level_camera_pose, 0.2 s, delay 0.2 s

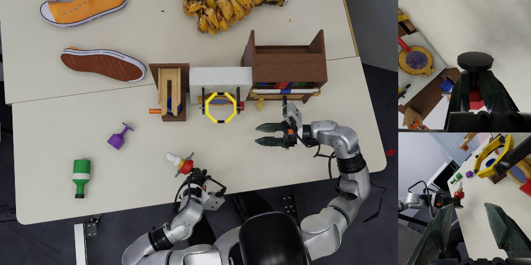R 165 920 178, -97 25 3, 18 62 77, 46. L -8 1032 86, 9 77 63, -53 57 -62, 14. Camera 1106, 0 98 20, 100 0 0
R541730295403525503518562577046 L498758271509577563447557438014

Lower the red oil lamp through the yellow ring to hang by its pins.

R541730295403525503518561577047 L507754273528558577433569472000
